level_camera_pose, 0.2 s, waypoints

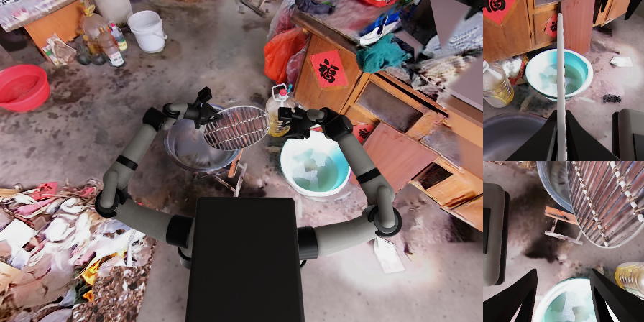R 164 834 593, -59 80 13, 1 -15 99, 46. L -77 822 650, 87 45 17, 21 -4 -98, 7. Camera 1505, 1 87 49, 100 -1 0
R541709398441580513501485599046 L481706412587545517521496402007

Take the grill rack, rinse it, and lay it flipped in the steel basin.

R540702401438577513501484599043 L486703410587548513512505401000
